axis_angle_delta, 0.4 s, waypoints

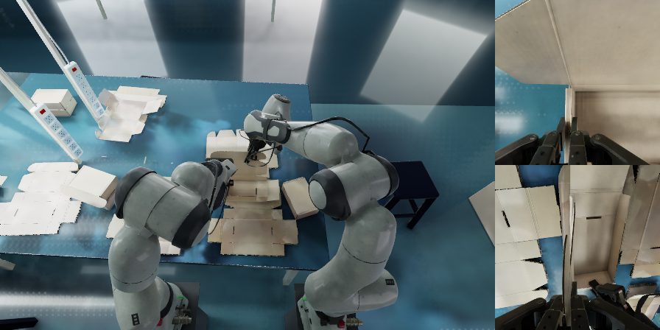R 561 -9 185, -15 35 -93, -99 0 16, 3. L 495 116 67, 35 0 -94, 0 -100 0, 10. Camera -138 -7 1170, 56 0 -83, 1 -100 1

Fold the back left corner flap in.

right position: -0.1 0.3 0.0; rotation: -0.07 -0.96 0.26 0.4; gripper: 0.0
left position: -1.7 0.4 0.5; rotation: 0.29 0.95 -0.10 1.3; gripper: 3.5
